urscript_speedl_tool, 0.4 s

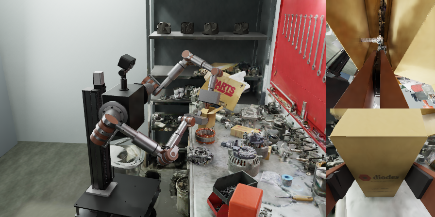R 281 761 1881, 59 26 76, 79 0 -61, 68. L 306 714 1908, -20 94 -27, 80 0 -60, 0. Base. Camera 848, 0 34 94, 100 0 0

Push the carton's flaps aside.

speedl(in_tool([0.000, 0.000, 0.000, 0.00, 0.00, 0.00]), a=5) # right
rq_move(35) # right
speedl(in_tool([-0.051, 0.003, -0.021, 0.00, 0.06, -0.01]), a=5) # left
rq_move(255) # left
set_base([0.000, 0.000, 0.000])
